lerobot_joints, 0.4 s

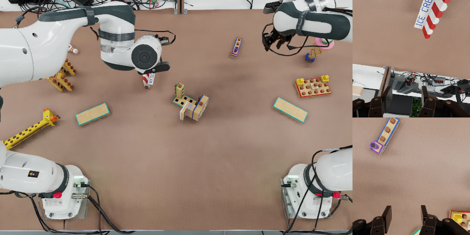R joints 1 10 12 -117 -5 125 4, 560 -402 201, -2 -4 -100, 21 -98 3, 50. L joints -10 7 -35 -122 71 141 75, 538 132 281, 72 5 -69, -13 99 -7, 51. Camera -89 23 1038, 35 1 -94, 0 -100 -1
{"right_j1.pos": 1.0, "right_j2.pos": 10.0, "right_j3.pos": 11.9, "right_j4.pos": -116.5, "right_j5.pos": -4.5, "right_j6.pos": 125.5, "right_j7.pos": 4.0, "right_grip.pos": 56, "left_j1.pos": -10.2, "left_j2.pos": 6.9, "left_j3.pos": -35.1, "left_j4.pos": -122.1, "left_j5.pos": 70.6, "left_j6.pos": 141.1, "left_j7.pos": 74.7, "left_grip.pos": 57}

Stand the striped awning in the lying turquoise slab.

{"right_j1.pos": 1.0, "right_j2.pos": 11.3, "right_j3.pos": 11.3, "right_j4.pos": -114.6, "right_j5.pos": -1.9, "right_j6.pos": 126.8, "right_j7.pos": 1.4, "right_grip.pos": 56, "left_j1.pos": -9.5, "left_j2.pos": 5.0, "left_j3.pos": -34.3, "left_j4.pos": -129.6, "left_j5.pos": 79.3, "left_j6.pos": 147.1, "left_j7.pos": 68.9, "left_grip.pos": 56}
